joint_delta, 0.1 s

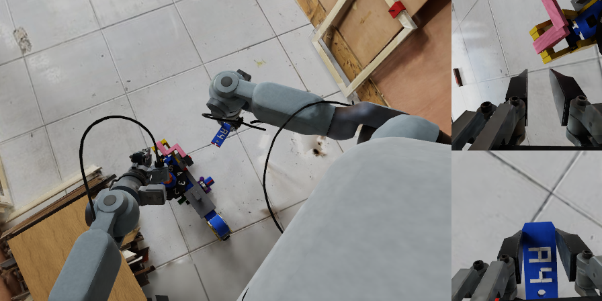R joints -57 59 11 90 117 10 81, 387 -312 101, 6 -6 -100, -99 -11 -5, 31. L joints 10 -60 63 -86 27 8 23, 495 -88 189, 38 -59 -71, -46 55 -70, 20. Camera 124 44 1181, 19 -26 -95, -80 -60 0

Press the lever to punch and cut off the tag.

R449379536553621331459469 L477542490425489519534530
